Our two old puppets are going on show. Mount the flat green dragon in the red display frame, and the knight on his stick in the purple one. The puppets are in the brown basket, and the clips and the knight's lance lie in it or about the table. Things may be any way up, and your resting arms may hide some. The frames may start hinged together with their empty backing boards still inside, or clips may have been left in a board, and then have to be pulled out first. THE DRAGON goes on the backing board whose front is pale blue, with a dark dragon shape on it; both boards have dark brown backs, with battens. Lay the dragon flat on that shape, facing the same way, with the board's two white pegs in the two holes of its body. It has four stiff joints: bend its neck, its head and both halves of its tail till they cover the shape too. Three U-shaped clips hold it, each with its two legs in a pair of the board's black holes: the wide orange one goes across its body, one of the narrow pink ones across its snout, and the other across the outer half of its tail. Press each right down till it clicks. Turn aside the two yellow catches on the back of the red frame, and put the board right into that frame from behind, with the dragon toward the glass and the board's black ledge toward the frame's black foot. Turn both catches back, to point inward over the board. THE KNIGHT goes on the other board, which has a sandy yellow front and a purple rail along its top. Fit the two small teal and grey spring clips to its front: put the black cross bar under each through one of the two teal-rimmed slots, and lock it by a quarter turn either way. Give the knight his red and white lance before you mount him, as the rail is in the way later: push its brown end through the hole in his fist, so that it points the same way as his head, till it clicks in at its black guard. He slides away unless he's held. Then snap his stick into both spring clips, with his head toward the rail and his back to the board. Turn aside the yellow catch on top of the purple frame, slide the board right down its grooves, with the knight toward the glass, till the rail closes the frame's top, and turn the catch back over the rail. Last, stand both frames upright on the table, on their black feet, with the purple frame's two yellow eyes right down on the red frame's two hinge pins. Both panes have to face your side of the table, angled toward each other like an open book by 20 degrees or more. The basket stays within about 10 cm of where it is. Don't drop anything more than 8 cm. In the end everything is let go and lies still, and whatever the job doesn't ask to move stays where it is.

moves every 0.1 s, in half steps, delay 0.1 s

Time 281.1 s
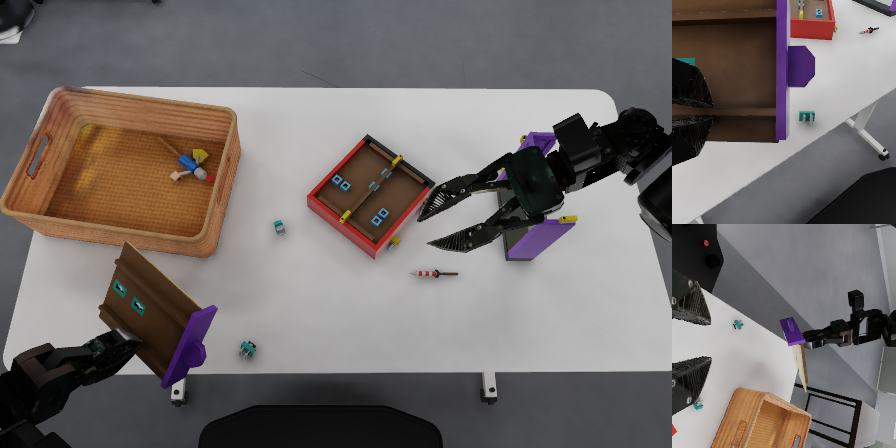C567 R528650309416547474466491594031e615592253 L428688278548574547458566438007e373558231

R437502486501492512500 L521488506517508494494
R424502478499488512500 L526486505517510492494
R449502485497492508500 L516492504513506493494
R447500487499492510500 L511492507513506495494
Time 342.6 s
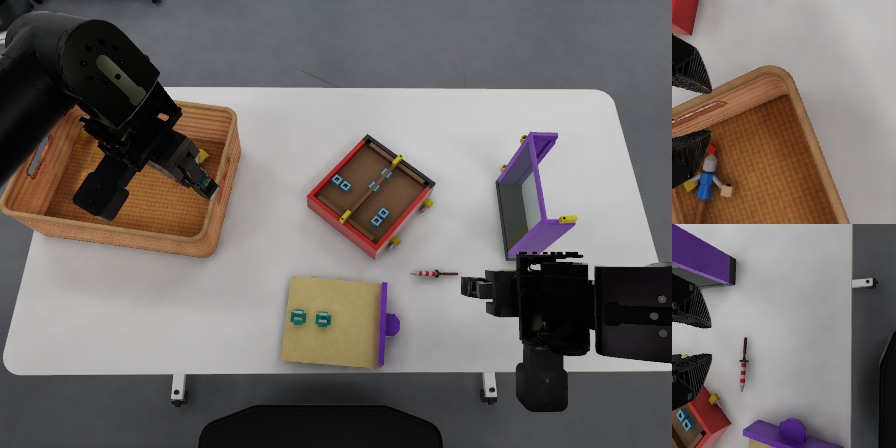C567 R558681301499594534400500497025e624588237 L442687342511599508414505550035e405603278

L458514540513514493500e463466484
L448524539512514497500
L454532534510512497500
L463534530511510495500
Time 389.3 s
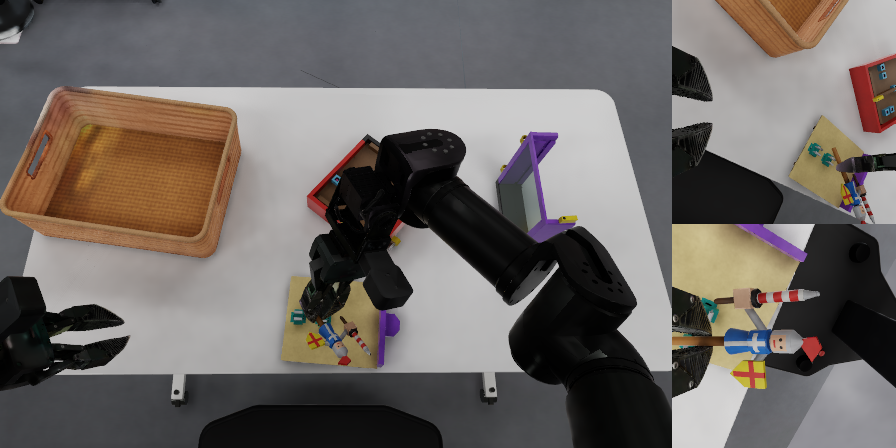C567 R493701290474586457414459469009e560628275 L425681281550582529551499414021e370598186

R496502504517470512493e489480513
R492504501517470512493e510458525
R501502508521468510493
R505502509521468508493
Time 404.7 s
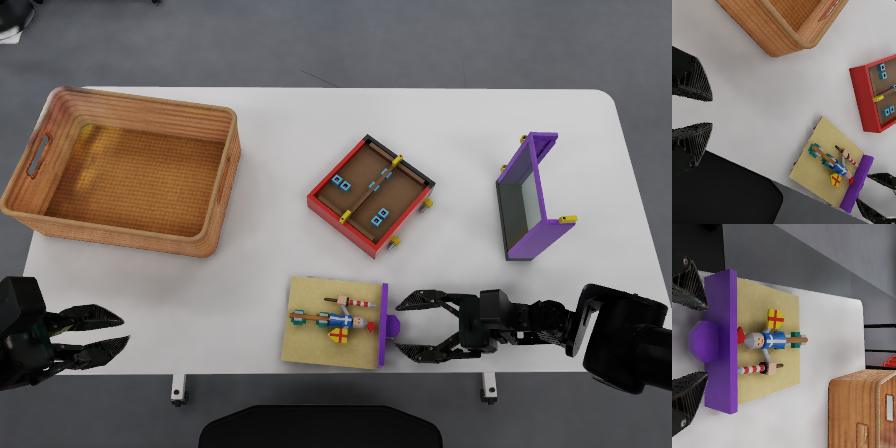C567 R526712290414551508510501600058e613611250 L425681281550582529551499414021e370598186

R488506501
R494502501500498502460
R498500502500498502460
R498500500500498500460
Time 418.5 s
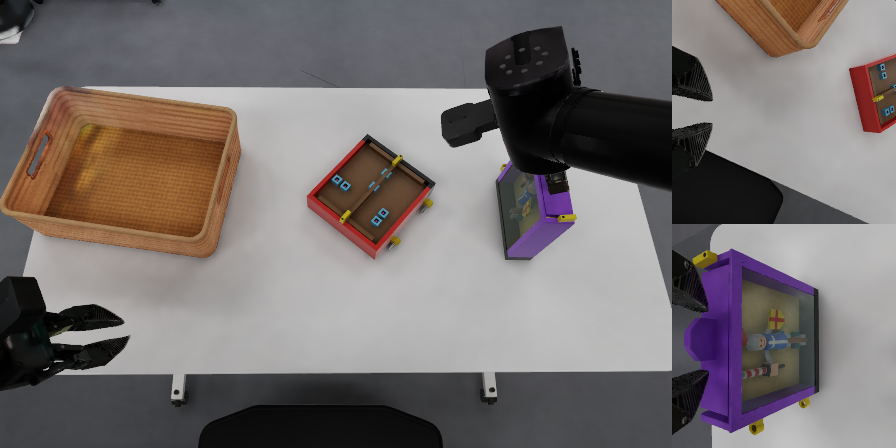C567 R590671345550587499502500600055e584573279 L425681281550582529551499414021e370598186

hold
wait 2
R488478501
R476456500
R476454479501498508500
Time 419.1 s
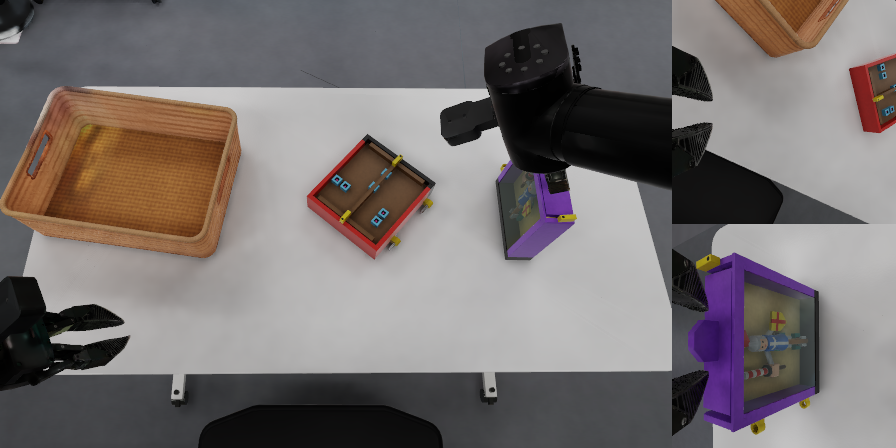C567 R589668345550587499502500600056e585572278 L425681281550582529551499414021e370598186

R482464456502496516500
R500482442500494520471
R503496446500494520471
R507502452500496518477
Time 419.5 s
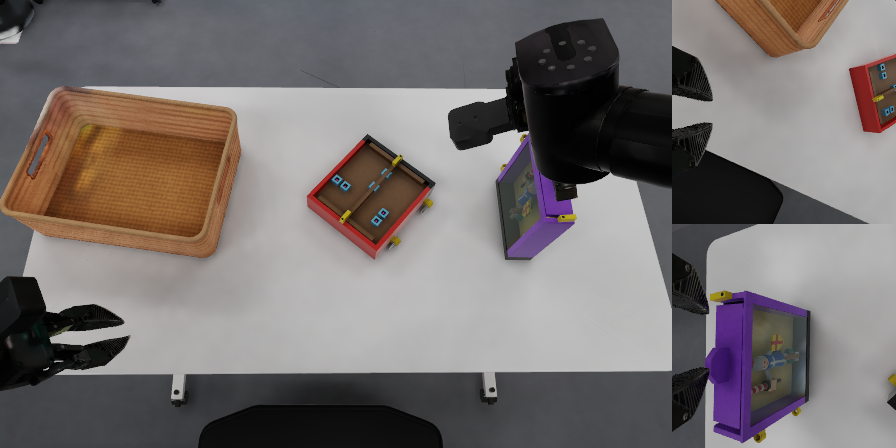C567 R587662336541591501499499600043e593565272 L425681281550582529551499414021e370598186

R504502462501496514491
R502500476499498508500
R502500480499498506500
R504500480499498508500
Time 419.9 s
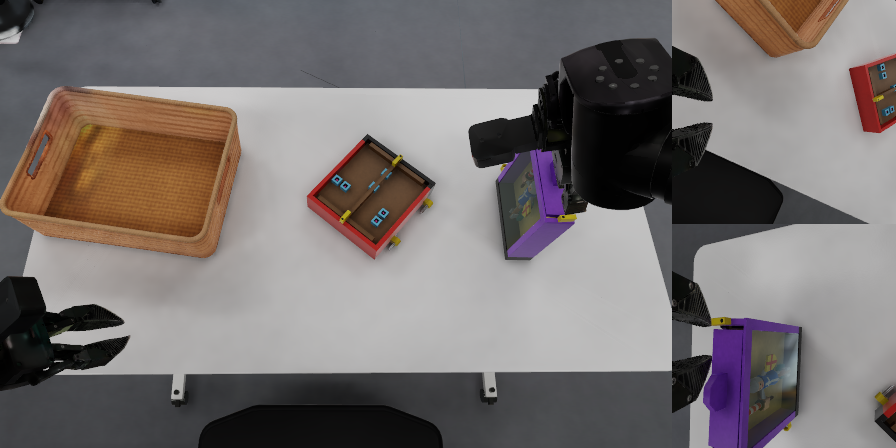C567 R587663330533594502496499600028e602565264 L425681281550582529551499414021e370598186

R506502481499500508500
R504502484
R501502486502498504500
R503500486501498506500e524512478
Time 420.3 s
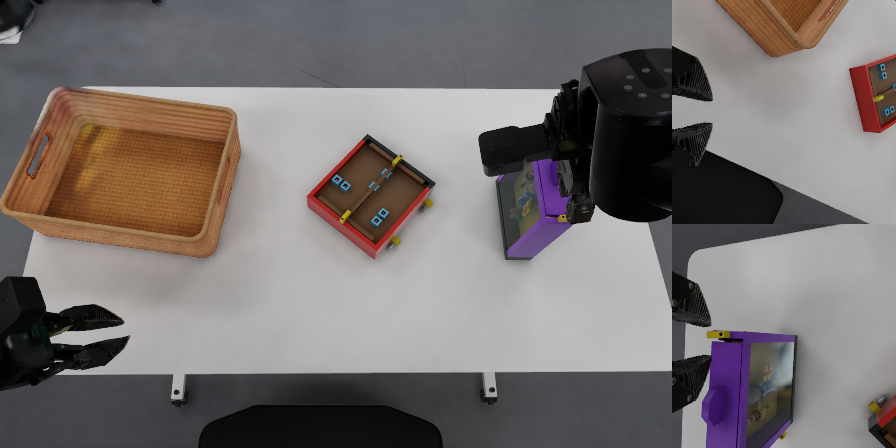C567 R588663326529596502495499600028e606565261 L425681281550582529551499414021e370598186

R506500484499500506500
R501502490
R500502496
hold
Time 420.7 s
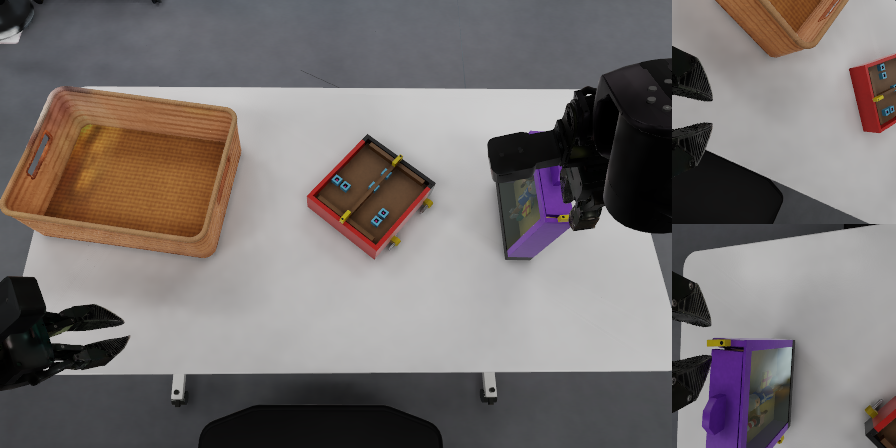C567 R588663324526597502495499600028e609566258 L425681281550582529551499414021e370598186

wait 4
R502514502500498500500
R504524502
R506526503
R506520503500498500500
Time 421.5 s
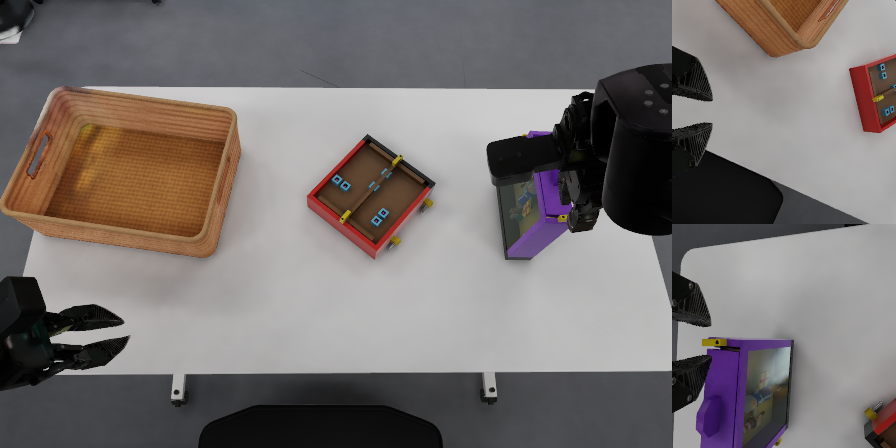C567 R589665324526597502494499600028e609567258 L425681281550582529551499414021e370598186

R504516502
R504516500
R504516500
R504516500
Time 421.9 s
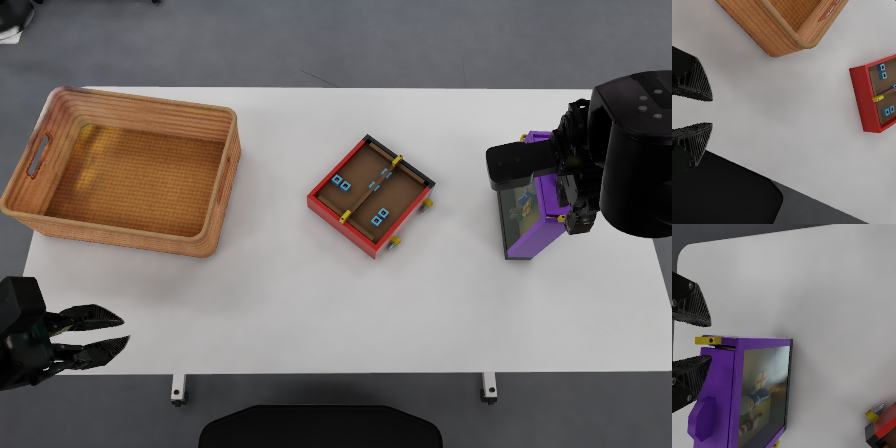C567 R589668325525597503493499600028e609569258 L425681281550582529551499414021e370598186

R504516500
R502510500500500500473
R502504500500500500473
R502502500500498500482
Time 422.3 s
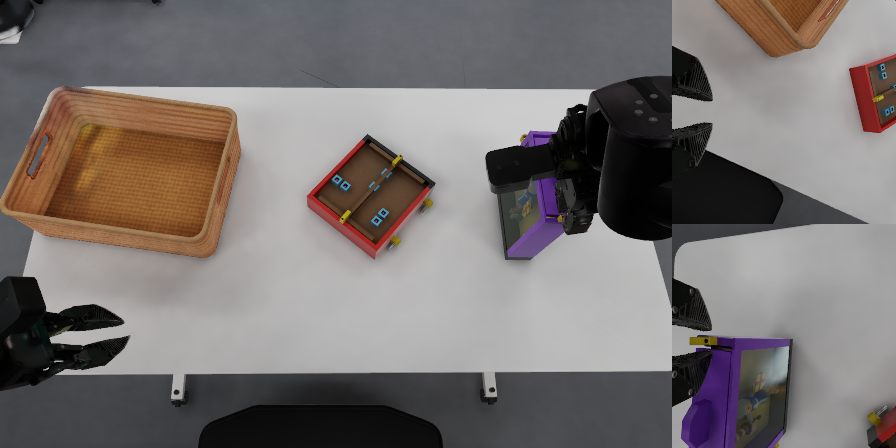C567 R590670325525597502494499600014e609570259 L425681281550582529551499414021e370598186

R500502500500500500493
R500502500500500500493
R500502500500500500493
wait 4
R502502500500488500493
R500502502500476500493
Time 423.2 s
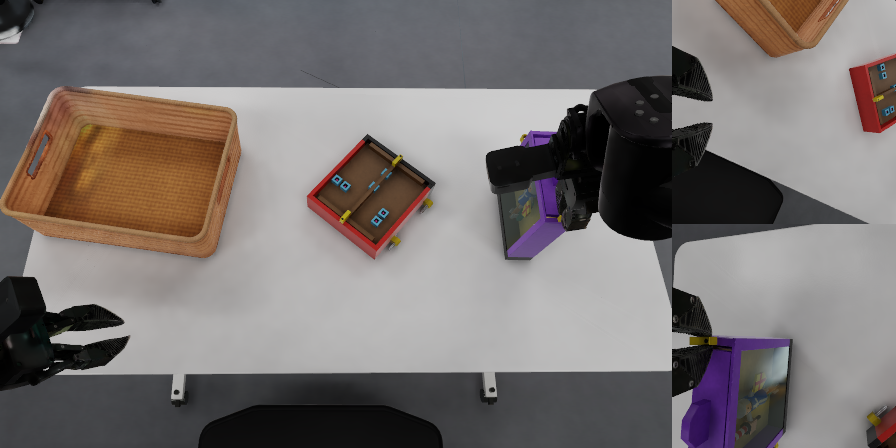C567 R590670325525597503491499600008e610570258 L425681281550582529551499414021e370598186

R502502500500468500493
R502502500500464498493
R502502498500464500493
R502502498500464500493
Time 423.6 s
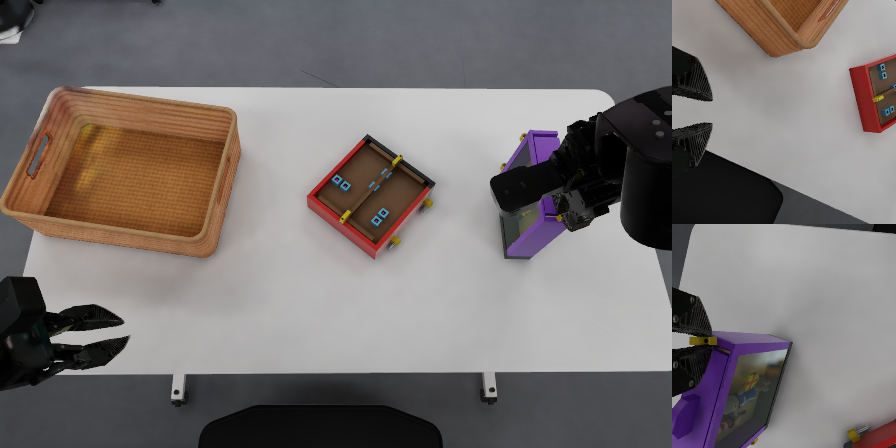C567 R589670326524597509468499595008e612569254 L425681281550582529551499414021e370598186

R502502500502464500493
R502502500500464500493
R502502500500466500493
R502502500500466500493e519514476
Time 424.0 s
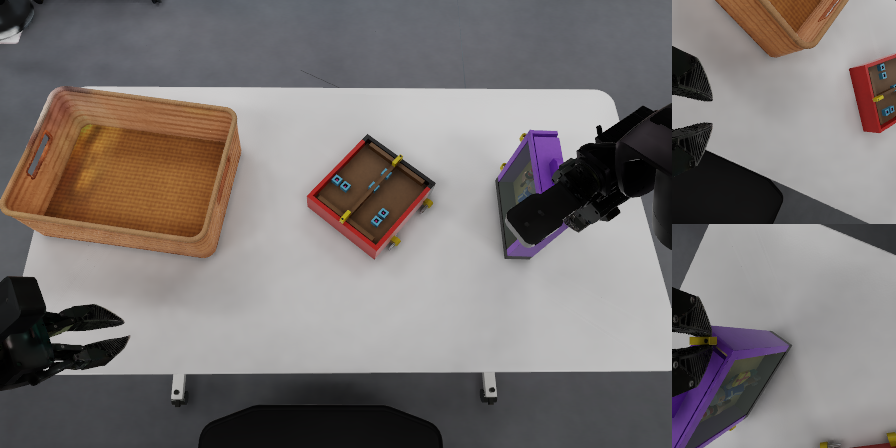C567 R589670326521597515444499583008e615569250 L425681281550582529551499414021e370598186

R502502500500464500493e517516476
R502502500500464500493
R500502500500466500493
R502502500500466500493
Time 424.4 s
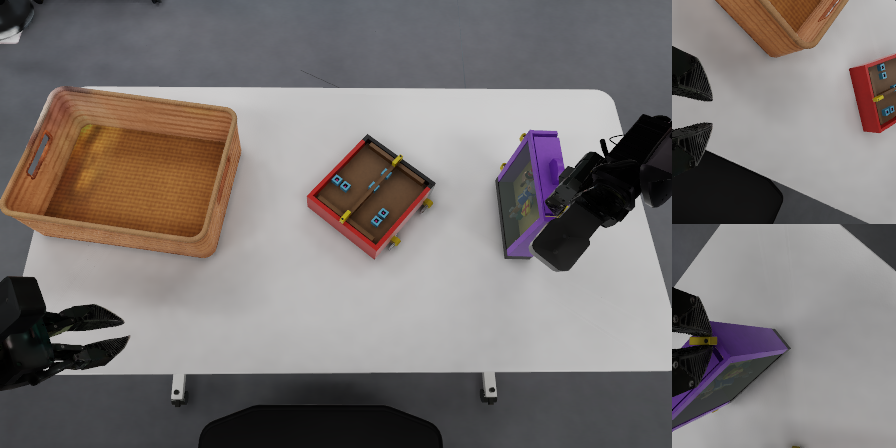C567 R589670326517596521424499565008e618571246 L425681281550582529551499414021e370598186

R502502500500464502493
R502502500500466502493
R500502500500466500493
R500502500500464500493
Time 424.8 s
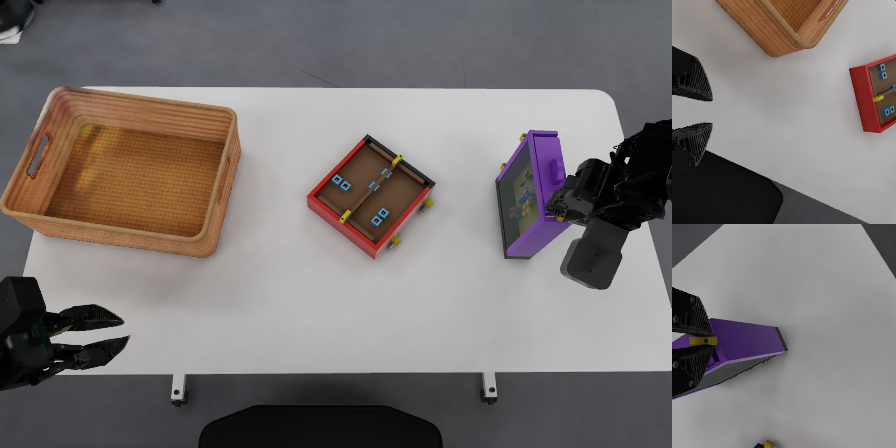C567 R588671326510596524409499542008e619571245 L425681281550582529551499414021e370598186

R502502500500466500493e502506498
R500502500500466500493e502506500
R500500500500466500493
R500502500500464500493
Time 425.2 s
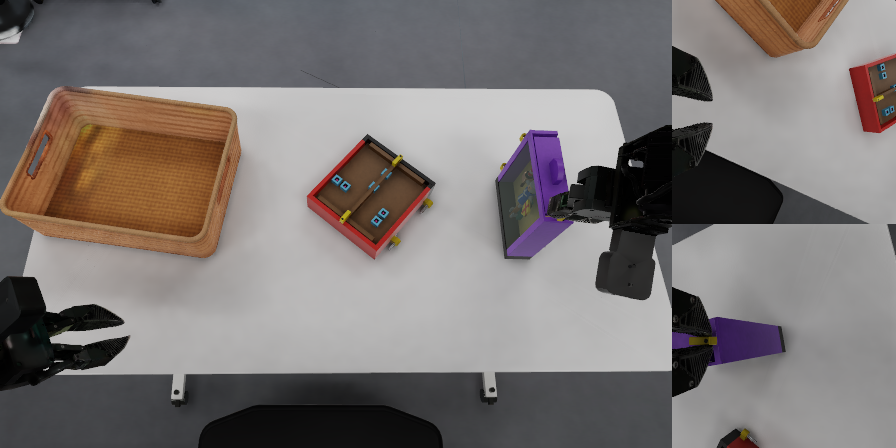C567 R588671326503596526401499517008e619571245 L425681281550582529551499414021e370598186

R500502500500468500493
R500500500500474498493
R500500500500488498493
hold
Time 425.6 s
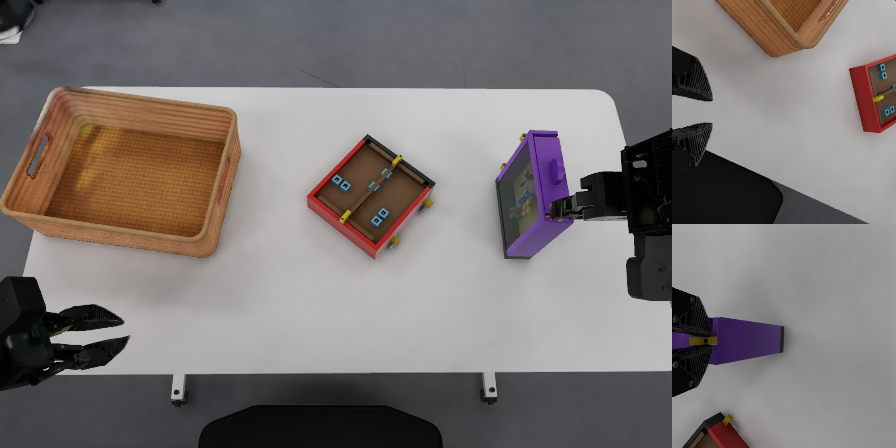C567 R588671326498596527400499496008e618570245 L425681281550582529551499414021e370598186

hold
hold
R502502500500500500519 L511500513508510505515
R502502500500500500519 L522500524513520509515
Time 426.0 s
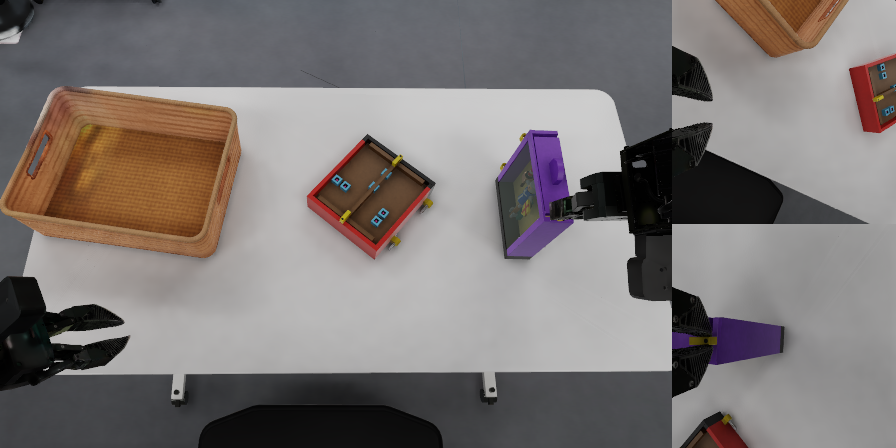C567 R588671326498596527400499496009e618570245 L425681282550582529550501413023e370598187

R503482494500500500516 L533500529515526514512
R501462492500500500507 L537502534518528516505
R499452494 L541500536518530516500
R499452494 L541500532518530516500
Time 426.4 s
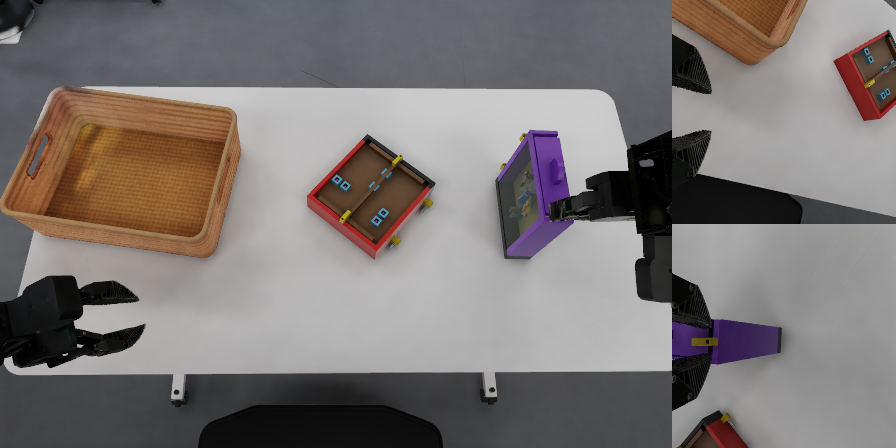C567 R588667324498597525400499496025e618569244 L430681289546583531533516407036e367596196

R500470498 L541500534518532516500
R498486502 L541502534517532514500
R500496502 L537502536519530514500
R500496502 L535502536518528516500
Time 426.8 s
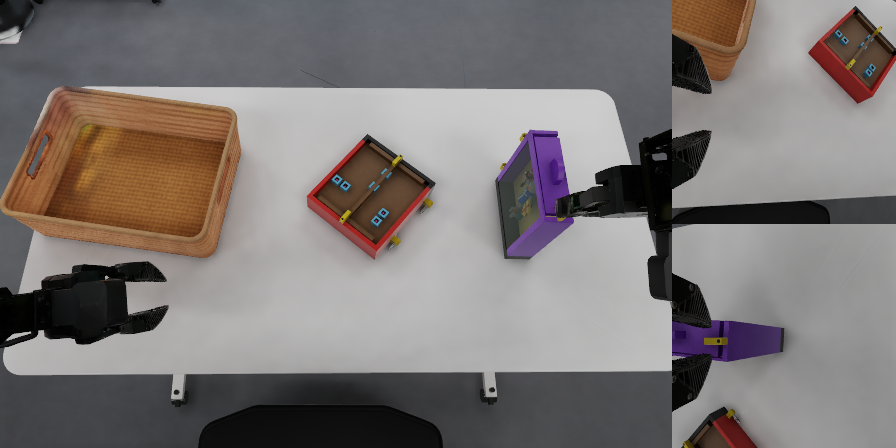C567 R588663324498597526400499496025e619569242 L438680296544584532509531406036e365594210

L537502534518530516500
L535502536518530516500
L535502536518530516500
L537502536518530516500
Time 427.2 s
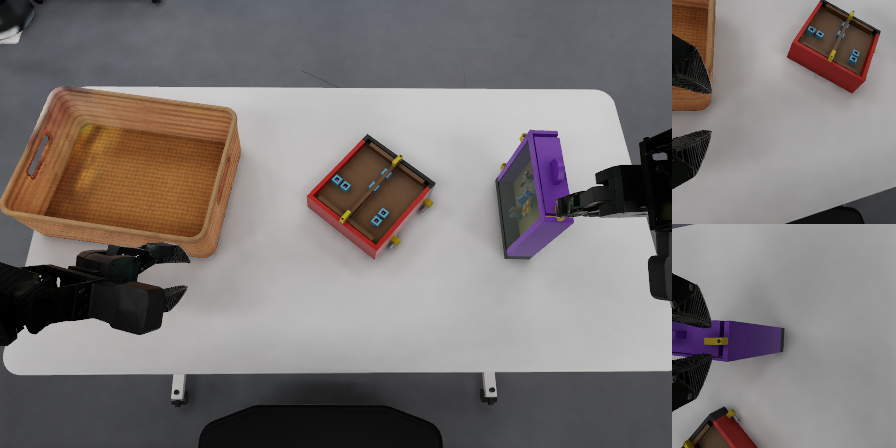C567 R588662324498597526400499496025e619568242 L446680304541584535485544412036e365592223

L537502536518528516500
L535502536518528516500
L535502536518530516500
L535502536517530516500
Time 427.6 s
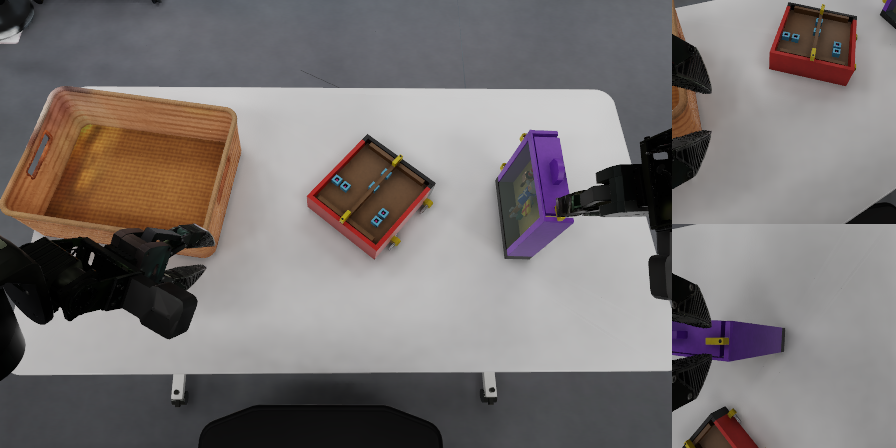C567 R588662324498597526400499496025e619568242 L453680312539584539461553424036e368590236

L534502538518530518500
L534500540518528518500
L535502536518528516500
L534500538518530516500
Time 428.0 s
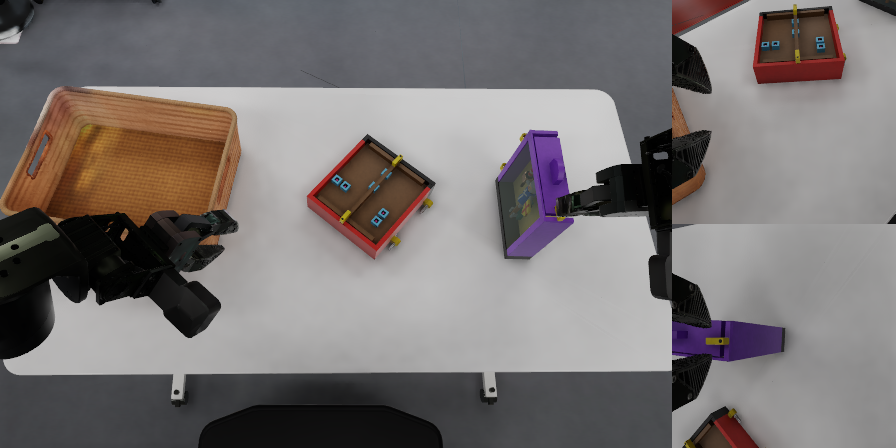C567 R588662324498597526400499496025e619568242 L460680319537583542440556442036e373588247

L534502538518530516500
L534500542520528516500
L532500539518528516500
L534500538518530516500
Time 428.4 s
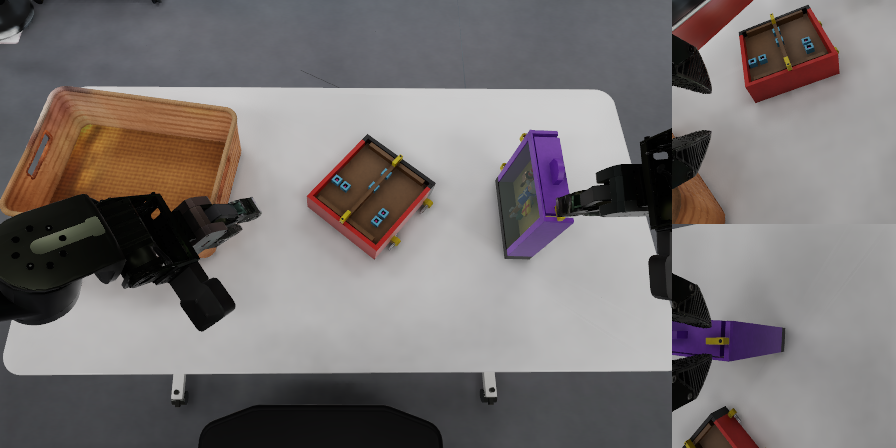C567 R588662324498597526400499496025e619568242 L468681327537581545424554465036e379586258

L534498542520530516500
L534500540518530518500
L534500540518528518500
L534500542520528516500
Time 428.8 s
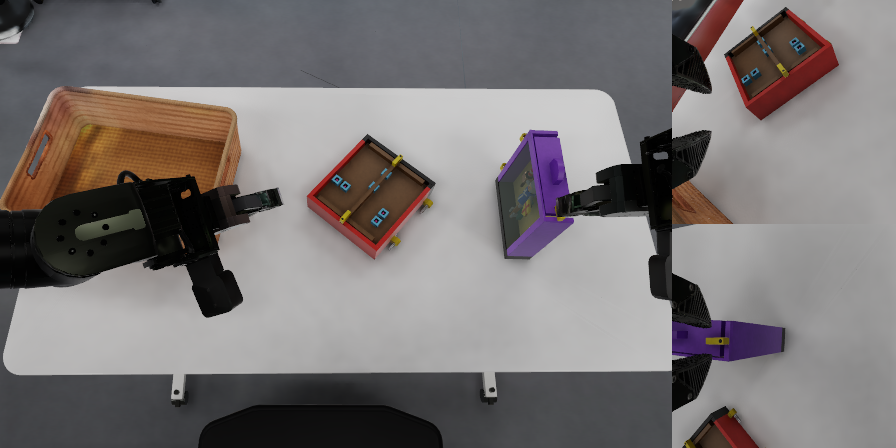C567 R588662324498597526400499496025e619568242 L475681334537579548413548490036e387583266

L534506540520530516500
L532510539518528516500
L532514539518528516500
L532518539518530518500
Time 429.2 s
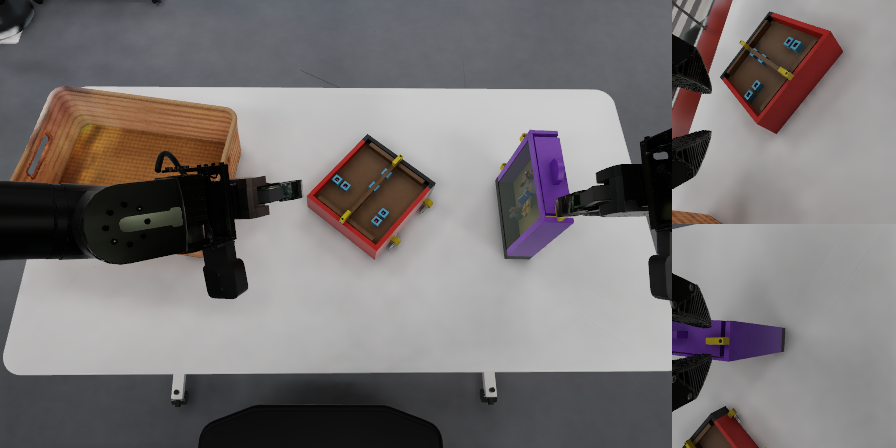C567 R588662324498597526400499496026e619568242 L482682342539576551408537515036e396581274

L532528539518530518500
L532534539520528516500
L530542537518528516500
L531542535517526516500
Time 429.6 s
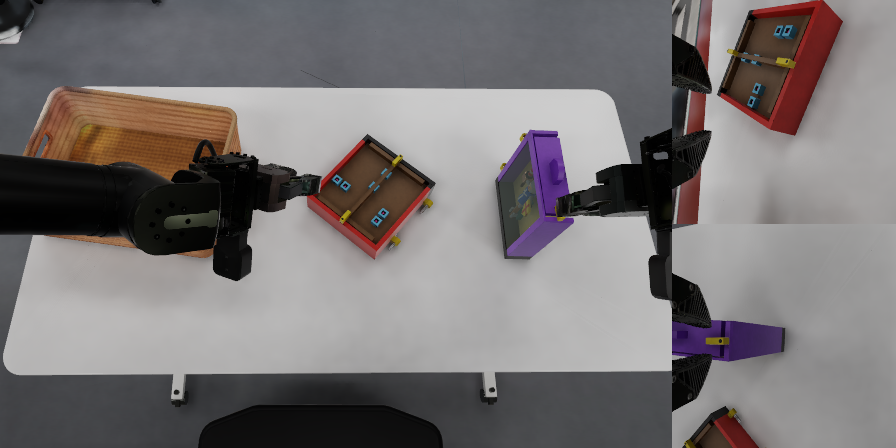C567 R588662324498597526400499496026e619568242 L490687350542574553411522539036e406582281

L518526524511516511500
L514524518509514509500
L516524520509516509500
L518526518509514509500
